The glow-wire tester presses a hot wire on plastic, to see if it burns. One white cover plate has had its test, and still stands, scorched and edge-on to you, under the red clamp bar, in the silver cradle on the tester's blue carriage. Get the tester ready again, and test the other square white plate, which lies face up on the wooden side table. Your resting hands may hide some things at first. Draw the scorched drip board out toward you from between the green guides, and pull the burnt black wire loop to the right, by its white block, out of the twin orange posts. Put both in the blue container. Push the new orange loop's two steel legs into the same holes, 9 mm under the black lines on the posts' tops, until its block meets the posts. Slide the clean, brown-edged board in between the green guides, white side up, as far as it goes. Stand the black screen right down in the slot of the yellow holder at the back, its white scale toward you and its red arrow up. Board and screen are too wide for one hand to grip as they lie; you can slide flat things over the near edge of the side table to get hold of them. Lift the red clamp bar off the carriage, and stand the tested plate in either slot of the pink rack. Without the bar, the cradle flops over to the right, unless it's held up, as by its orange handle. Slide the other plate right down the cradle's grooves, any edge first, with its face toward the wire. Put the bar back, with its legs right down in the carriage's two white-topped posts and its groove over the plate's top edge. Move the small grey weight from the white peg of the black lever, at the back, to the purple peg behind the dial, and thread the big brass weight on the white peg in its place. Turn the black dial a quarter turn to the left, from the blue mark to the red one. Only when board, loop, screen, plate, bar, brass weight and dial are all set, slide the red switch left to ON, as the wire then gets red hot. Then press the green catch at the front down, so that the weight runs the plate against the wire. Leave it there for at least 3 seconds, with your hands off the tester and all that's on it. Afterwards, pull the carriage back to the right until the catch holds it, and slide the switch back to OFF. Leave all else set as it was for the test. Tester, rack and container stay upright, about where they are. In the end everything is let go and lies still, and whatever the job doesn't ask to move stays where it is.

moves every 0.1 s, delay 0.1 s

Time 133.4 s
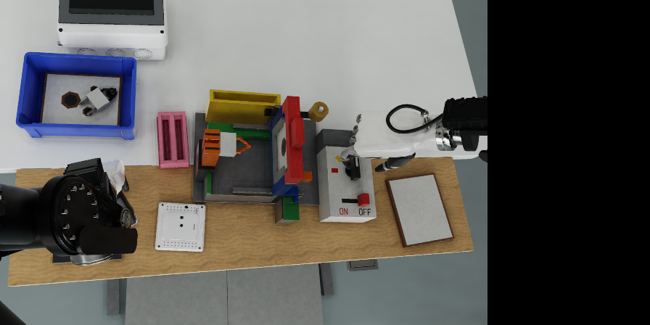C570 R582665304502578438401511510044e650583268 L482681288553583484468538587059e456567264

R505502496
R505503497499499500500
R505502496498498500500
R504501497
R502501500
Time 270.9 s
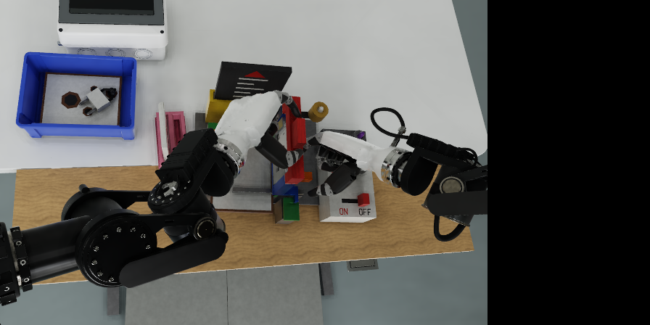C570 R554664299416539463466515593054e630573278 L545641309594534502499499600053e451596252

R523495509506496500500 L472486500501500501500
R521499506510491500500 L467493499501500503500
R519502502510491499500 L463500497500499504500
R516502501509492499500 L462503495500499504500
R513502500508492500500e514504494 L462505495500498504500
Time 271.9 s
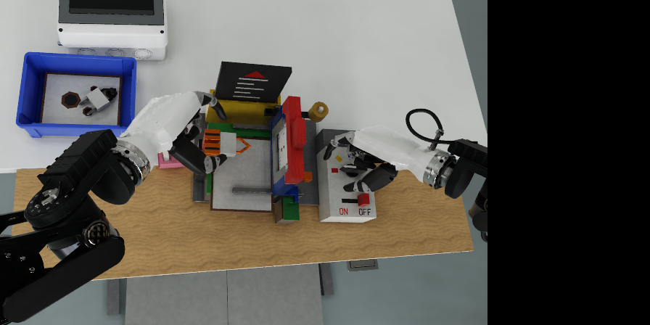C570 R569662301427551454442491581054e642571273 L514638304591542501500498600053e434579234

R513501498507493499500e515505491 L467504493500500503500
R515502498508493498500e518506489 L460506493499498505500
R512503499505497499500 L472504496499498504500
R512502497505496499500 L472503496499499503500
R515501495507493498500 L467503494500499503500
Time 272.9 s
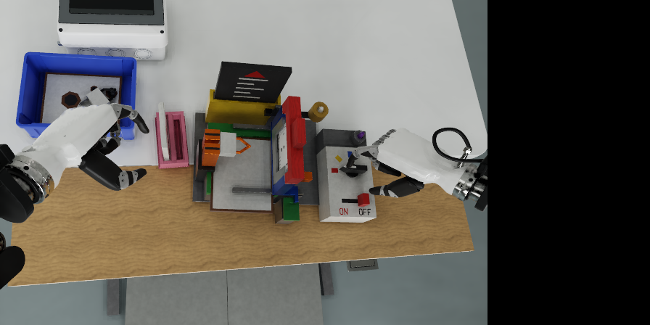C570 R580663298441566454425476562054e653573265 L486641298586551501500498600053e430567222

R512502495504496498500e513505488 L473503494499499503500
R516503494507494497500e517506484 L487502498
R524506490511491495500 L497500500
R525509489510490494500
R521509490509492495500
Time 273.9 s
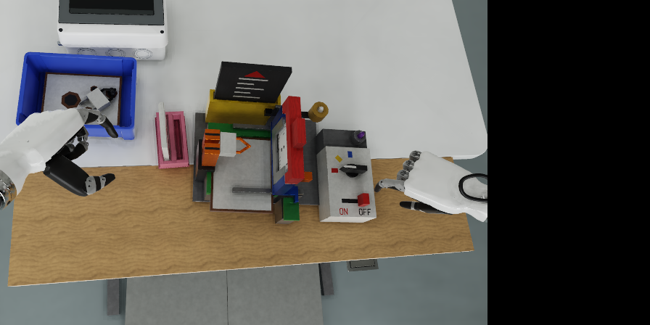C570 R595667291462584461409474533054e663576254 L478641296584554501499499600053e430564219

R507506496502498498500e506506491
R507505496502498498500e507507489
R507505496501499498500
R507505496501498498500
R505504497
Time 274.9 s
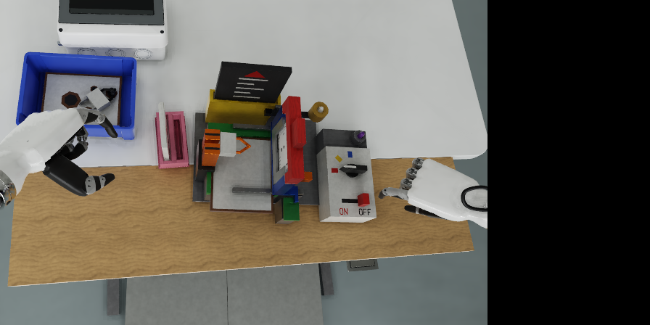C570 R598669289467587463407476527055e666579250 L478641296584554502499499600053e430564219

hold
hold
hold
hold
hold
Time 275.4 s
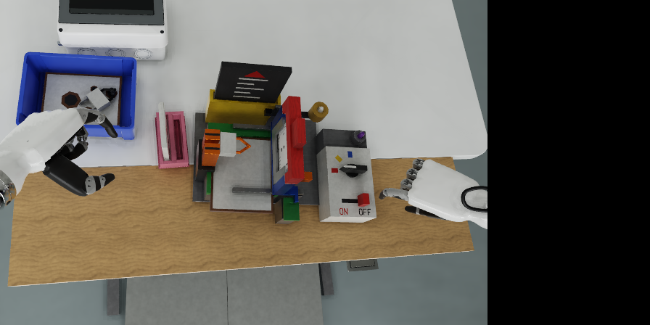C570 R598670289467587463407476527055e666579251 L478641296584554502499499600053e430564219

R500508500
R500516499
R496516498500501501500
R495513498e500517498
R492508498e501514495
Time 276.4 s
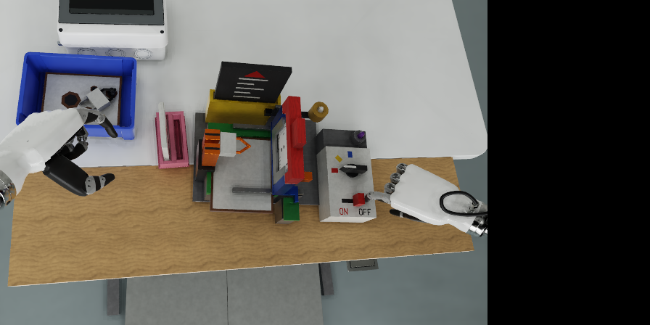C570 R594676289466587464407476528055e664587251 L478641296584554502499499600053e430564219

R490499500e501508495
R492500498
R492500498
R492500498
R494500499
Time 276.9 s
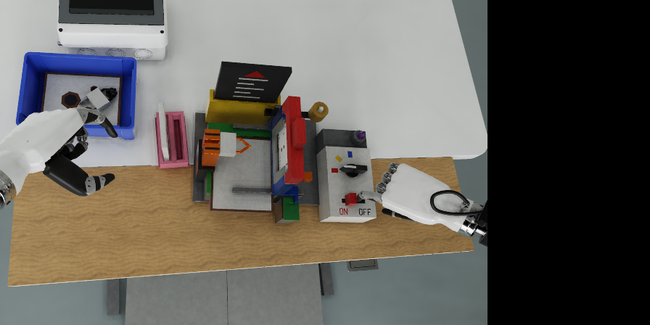C570 R590676289466587464407476528055e664589251 L478641296584554502499499600053e430564219

R496500499
R497500499
R497500499
R497500499
R497500499
R497500499
R497500499
R497500499
R497500499
R497500499
R497500499
R497500499
R497500499
R500494499
R503488499
R498480500
R492475499501500501500
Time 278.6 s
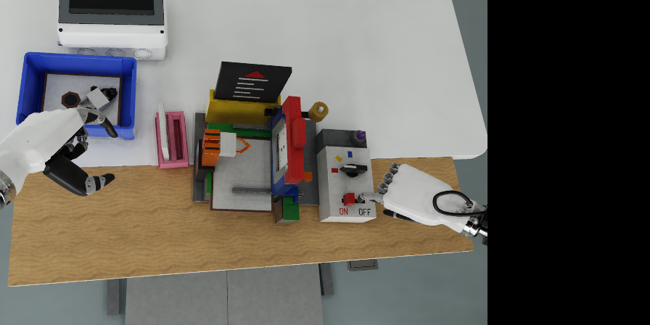C570 R590673288467587463407476528055e665588251 L478641296584554502499499600053e430564219

R478481496
R469491493
R469495491
R469497490
R467500490499500501500
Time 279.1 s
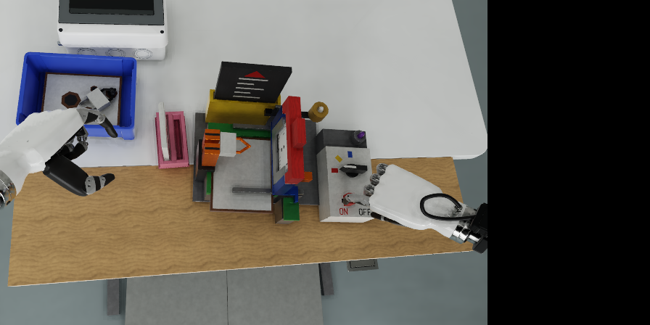C570 R579667286466587464407475528055e663588253 L478641296584554502499499600053e430564219

R466501489
R478501492e491516504
R482504495e492516502
R484507497
R484507497
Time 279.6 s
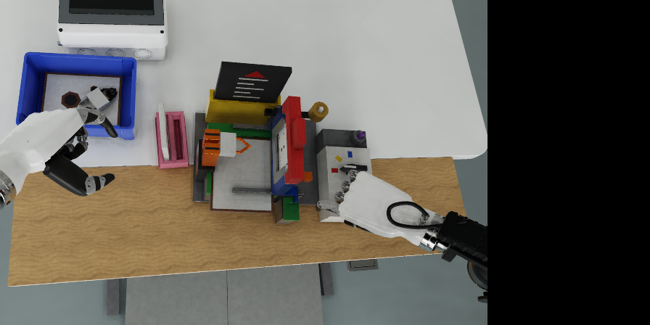C570 R567669283465586464407475529055e658596257 L478641296584554502499499600053e430564219

R487506499
R490505499500500499500
R492503499
R492502499e497511496
R493503500e498512495
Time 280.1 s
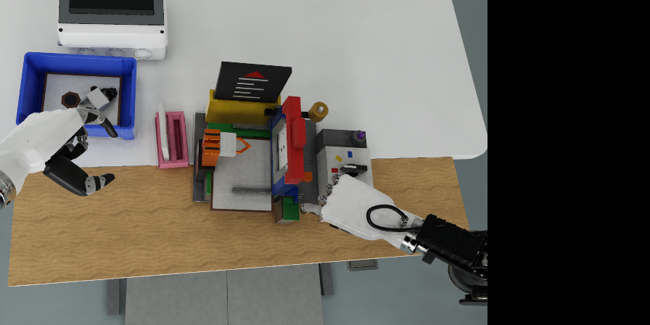C570 R562671282466587464407476528055e654601259 L478641296584554502499499600053e430564219

R494504498
R493503498
R495502500
R498500500
hold
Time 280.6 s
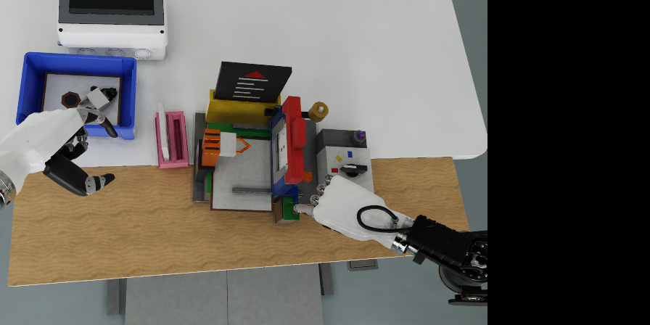C570 R559673282466587463407476528055e652604258 L478641296584554502499499600053e430564219

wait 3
R499504500
R500508500
R499509499
R499508498
R499507498
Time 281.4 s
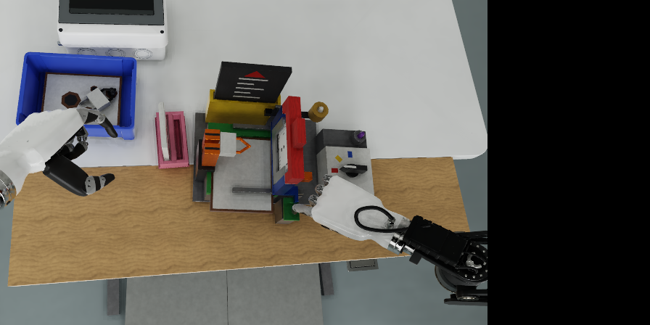C570 R559675282466587464407476529055e652606258 L478641296584554502499499600053e430564219

R499506498e501507494
R499506498e501508494
R500507498
R500505498
R500503499
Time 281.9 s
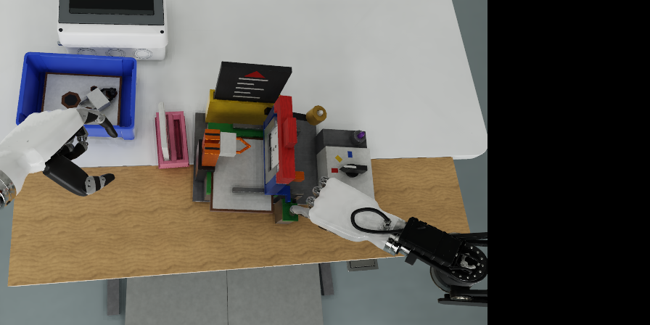C570 R559678282466587464407475529055e651608256 L478641296584554502499499600053e430564219

R500503499
R500502498
R500502498
R500502498
R500502498
R501502498
R501502498
R501502498
R501502498
R501502498
R501502498
R501491498
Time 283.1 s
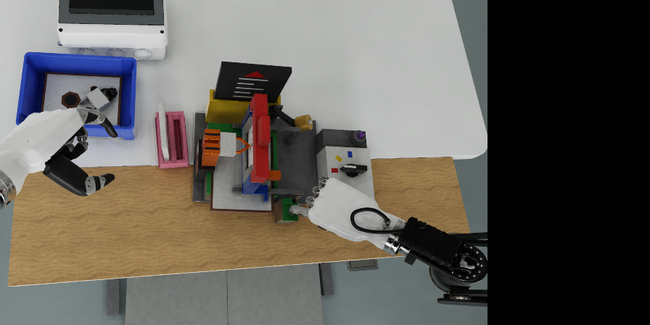C570 R559678282466587464407475529055e651608256 L478641296584554502499499600053e430564219

R501480497
R495469505497501500500
R488465511493503500500
R482456515492504501500
R480451514490505501500e490490515
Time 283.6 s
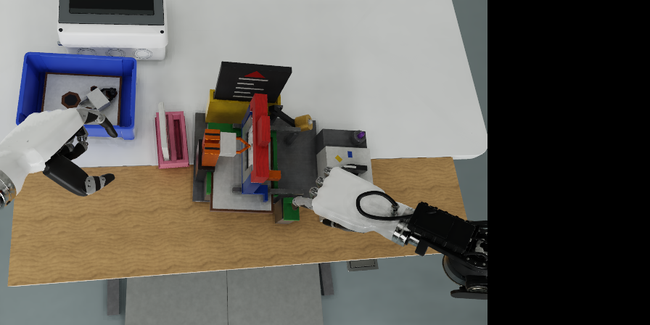C570 R557666283466583457408480534055e651603260 L478641296584554502499499600053e430564219

R477448513490506501500e485492517
R475447510490507501500
R470448508491508501500
R467450507491509501500
R466454506493509501500
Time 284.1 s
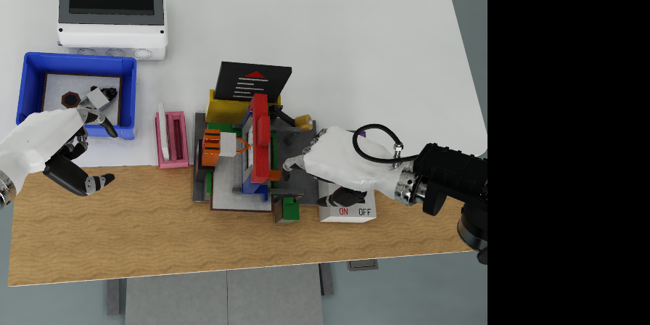C570 R545643287458571444414490551055e641593270 L478641296584554502499499600053e430564219

R469455512496511499500e452403518
R471466510499508499500e458436505
R475479505499506500500
R484497501499504500500
R491509500500502500500
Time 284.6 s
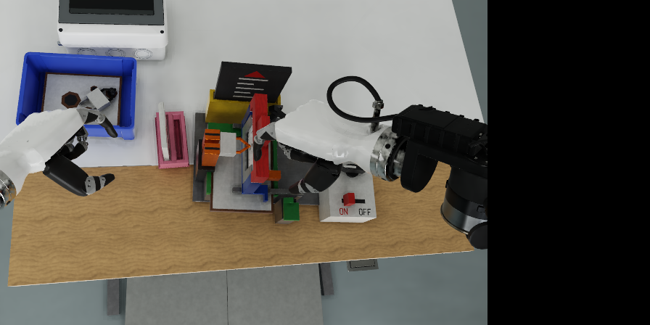C570 R532628289449565444424495564055e623561278 L478641296584554502499499600053e430564219

R497516499e487493500
R499515500e488489498
R500510501
R500508500
R499507500
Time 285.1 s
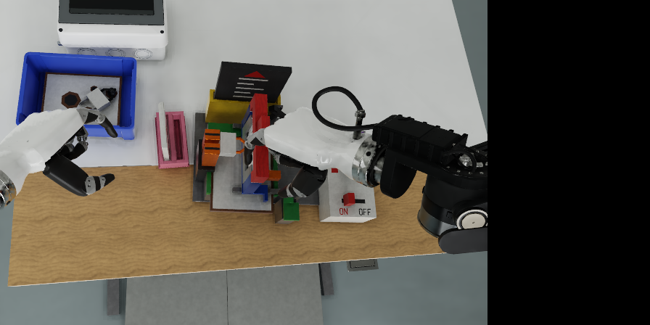C570 R530634289448565444425496565055e617559278 L478641296584554502499499600053e430564219

R499507500e489489497
R500507500e487485496
R500505502
R500505501
R499503500
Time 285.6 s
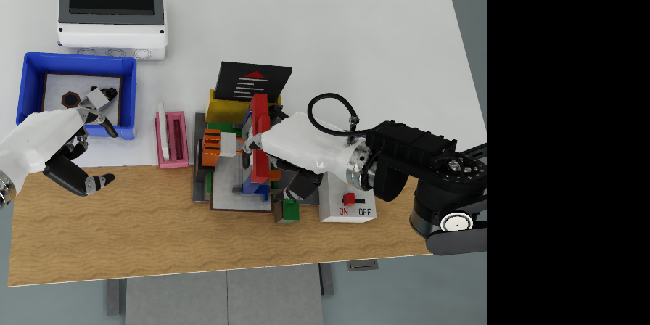C570 R530638289448565444424496565055e614556278 L478641296584554502499499600053e430564219

Re495493498
Re495493498
R500498502
hold
hold
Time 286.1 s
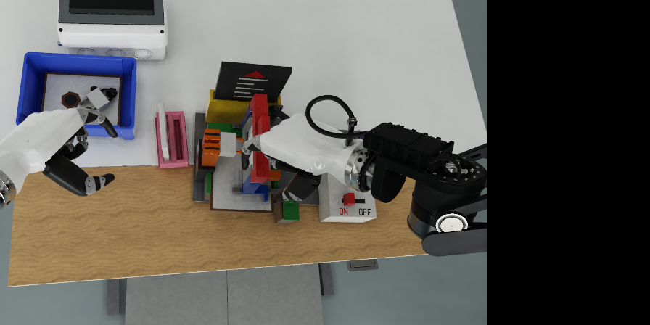C570 R530639289448565444424496565055e613556277 L478641296584554502499499600054e430564219

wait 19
R501509500
R502518500
R506520497
R508515497e497502501
R512509498e501496499
R515503498
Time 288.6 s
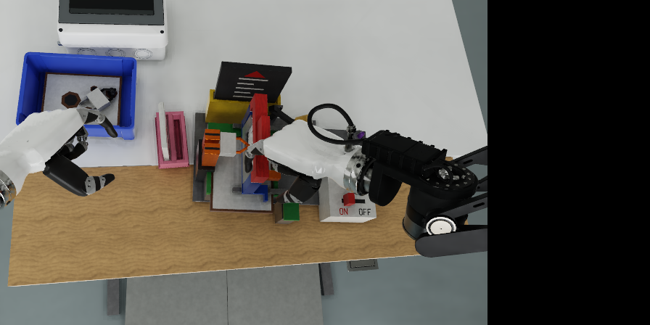C570 R533645289448565445425495566055e612558278 L478641296584554502499499600054e430564219

R516500499
R517500500
R517500500
R517500500
R511500500
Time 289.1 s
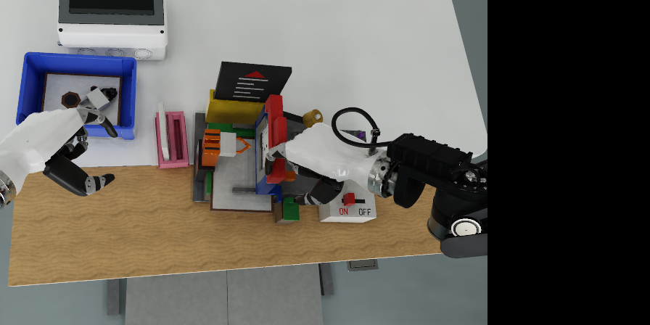C570 R541645289448565444424496565056e618556277 L478641296584554502499499600054e430564219

R509500500
R510501500
R510501500
R508501500
R508501500
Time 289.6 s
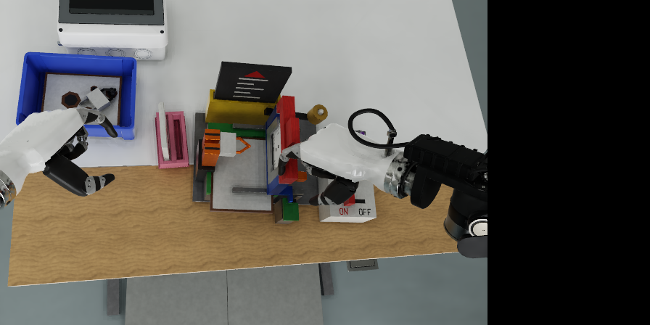C570 R545645289448565444424495565056e622555276 L478641296584554502499499600054e430564219

R507501500
R507501500
R507501500
R505501500
R503500500
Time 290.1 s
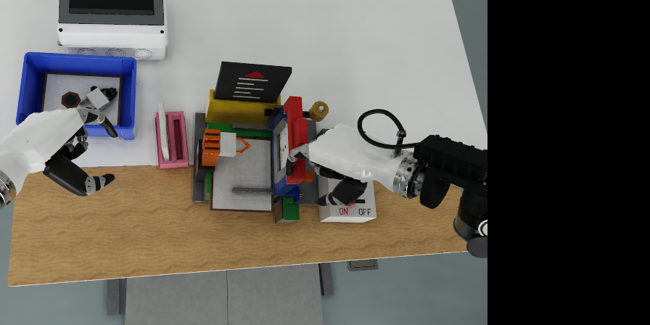C570 R548645289448565444424495565056e624554276 L478641296584554502499499600054e430564219

hold
hold
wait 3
R498501499
R495501499
R493501499
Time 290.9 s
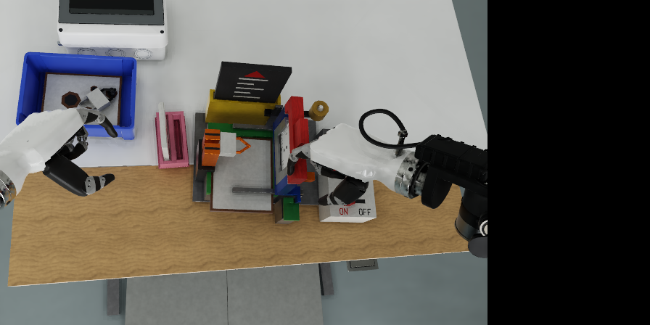C570 R548645289448565445425496565056e624554275 L478641296584554502499499600054e430564219

R492500500
R492500500
R493500499
R495500498
R497500499
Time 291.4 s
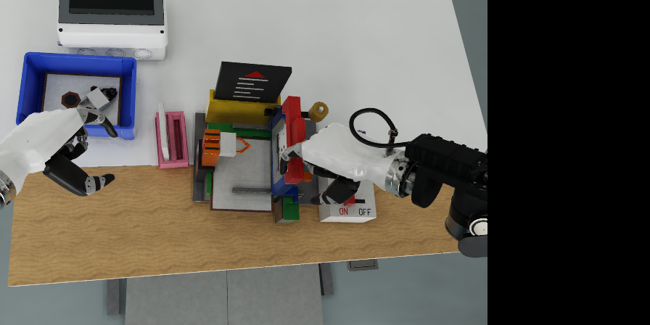C570 R546645290448565445424496565056e622555276 L478641296584554502499499600054e430564219

R498500499
hold
R498500499
R498500499
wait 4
R500488498
R500477497
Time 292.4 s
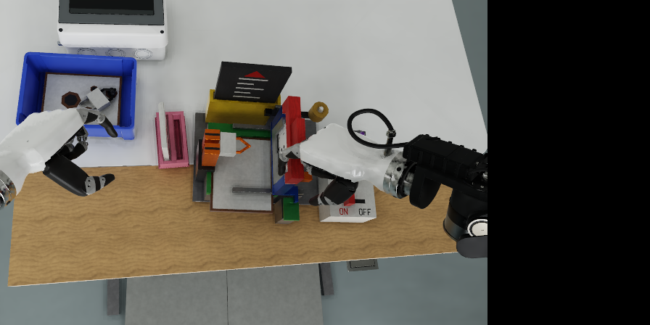C570 R545645289448565445424496565056e621555276 L478641296584554502499499600054e430564219

R512476499500501499500
R524482500499502497500
R531498501498504495500
R533510501498504494500
R525511500498503496500
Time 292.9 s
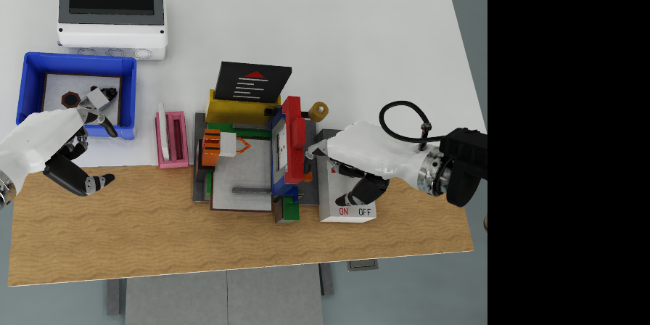C570 R554639288449566444427501568056e629548271 L478641296584554502499499600054e430564219

R521515499497503496500
R524522498496503494500e500503502
R524523498496503494500e498503502
R521525498497502495500
R521528498497502494500
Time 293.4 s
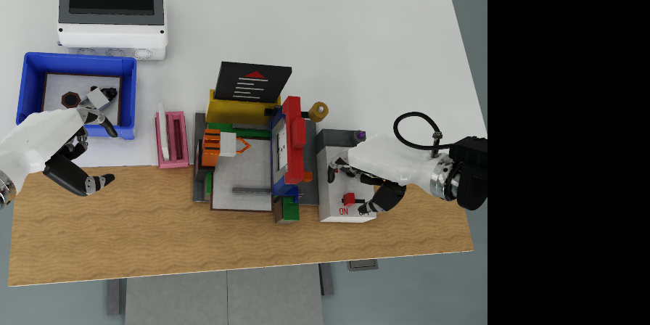C570 R566648287452567443431511571056e631550271 L478641296584554502499499600054e430564219

R520527497496503494500
R512517499498502496500
R510514499498501497500
R510514499498501497500
R511514498498501497500
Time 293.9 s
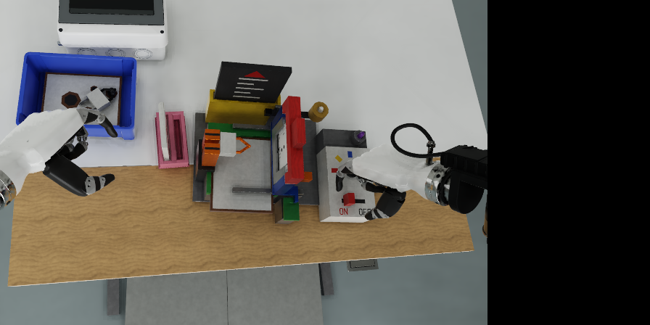C570 R573658287455568442435520573056e630554274 L478641296584554502499499600054e430564219

R509511498
R507509498499500498500
R506507499e494501502
R505507499499501498500
R504505500
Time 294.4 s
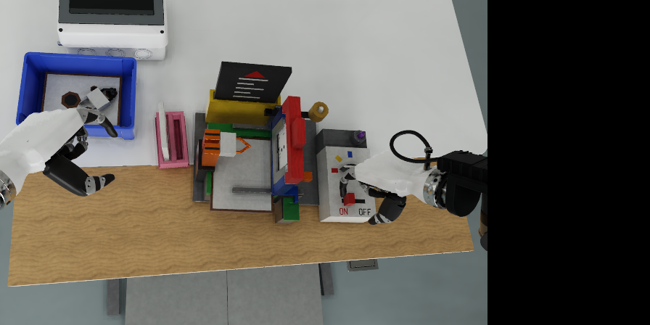C570 R577663286457568441436523573056e629556275 L478641296584554502499499600054e430564219

R505506500
R506506500499500498500
R504504499
R502502499
hold
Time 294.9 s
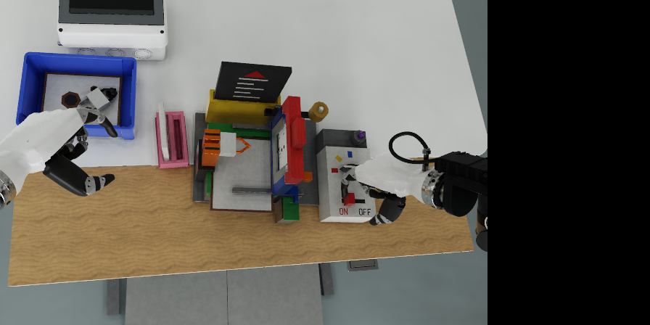C570 R578665286458568441437525574056e628557276 L478641296584554502499499600054e430564219

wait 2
R502508500
R502516500
R503516499
R504513498
R507507499
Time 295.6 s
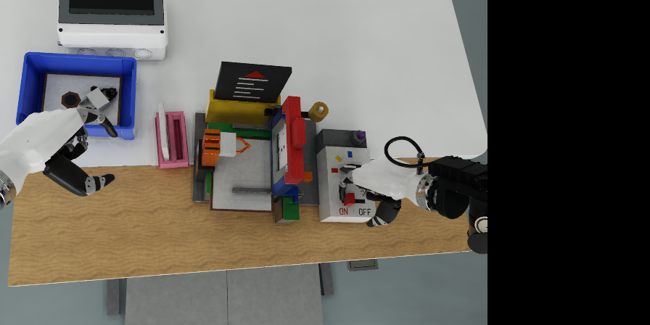C570 R579671286458569441437525574056e627561277 L478641296584554502499499600054e430564219

R510503499
R511501501
R512500500
R511500500
R509500500
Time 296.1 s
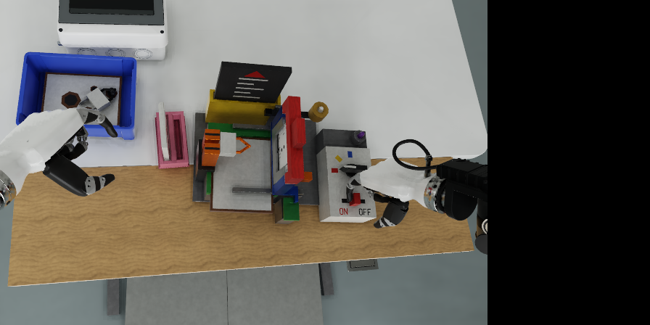C570 R584672286458568440437525573056e630562276 L478641296584554502499499600054e430564219

R508499500e510501497
R508499500e511501496
R507500500
R507500500
R506500500
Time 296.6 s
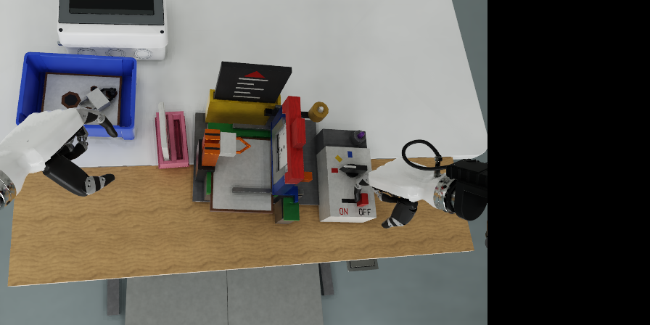C570 R587672286458568441437525574056e634562275 L478641296584554502499499600054e430564219

R503500500
R503501500
R503501500
R503501500
R503501500
R503500500
R503500500
R503501500
R503501500
R503501500
R503501500
R503501500
R503501500
R499496500
R496491500
R502480499
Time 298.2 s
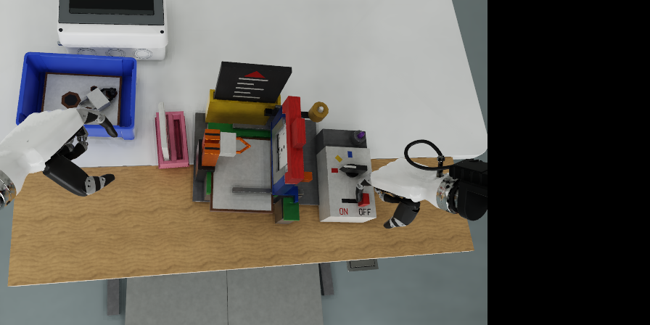C570 R588671286458568440437526573057e635560274 L478641296584554502499499600054e430564219

R508471498
R516466498
R520464496
R526461495
R529458494
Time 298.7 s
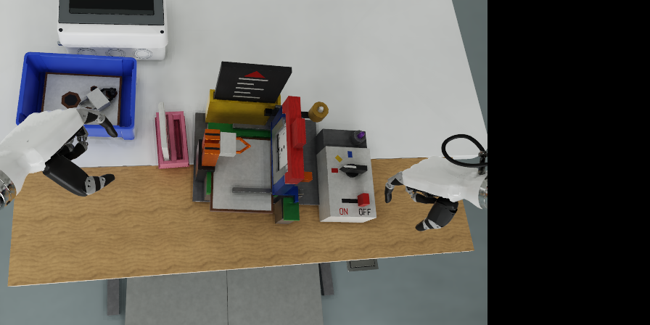C570 R597657283459568439437527573057e644549265 L478641296584554502499499600054e430564219

R515472499502501502500e530490463
R500488504503501503500e514501486
R496497502
R497499500
R497499500
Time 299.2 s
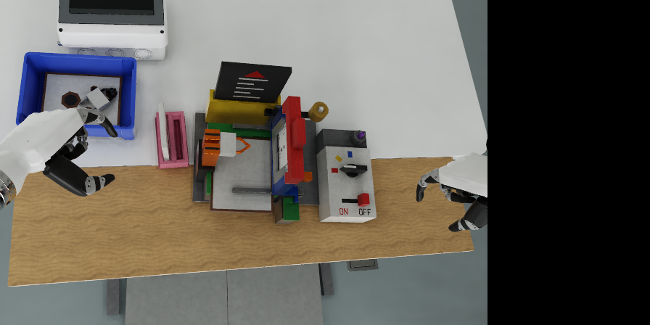C570 R603649282457569441438525574057e654545252 L478641296584554502499499600054e430564219

R497499500
R498499500
hold
hold
hold
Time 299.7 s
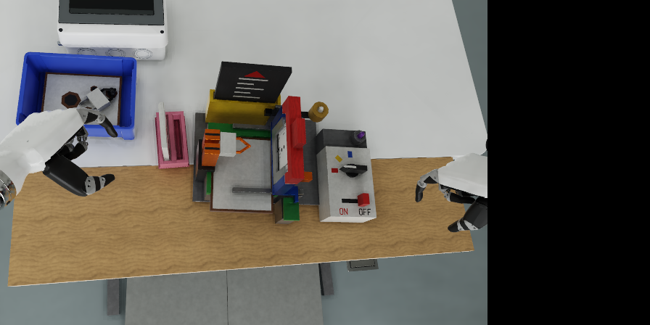C570 R603648282457568441438525574057e654545252 L478641296584554502499499600054e430564219

hold
hold
hold
hold
hold
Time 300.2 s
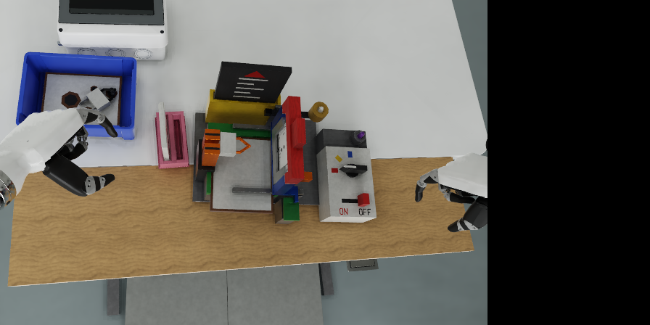C570 R602648282457568441438525574057e654545252 L478641296584554502499499600054e430564219

hold
hold
hold
hold
hold
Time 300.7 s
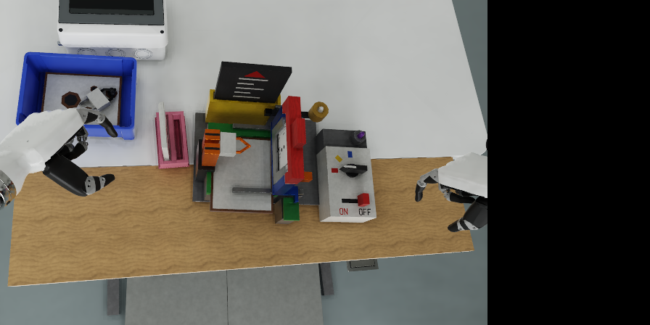C570 R602648282457568441437525574057e654545252 L478641296584554502499499600054e430564219

done
